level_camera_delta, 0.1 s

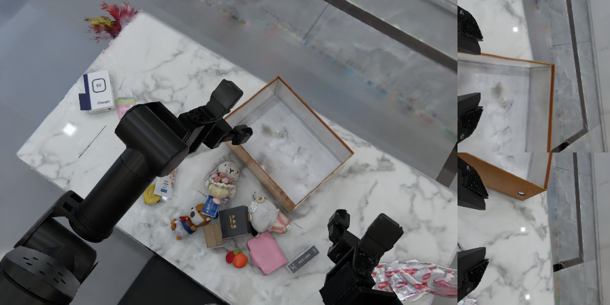R 297 947 109, 37 76 54, 80 4 -60, 51. L 18 953 369, 44 78 45, 70 1 -72, 51. Camera 1122, 0 96 28, 100 0 0

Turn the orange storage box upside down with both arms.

R492506533495505503499 L519506532495502505499
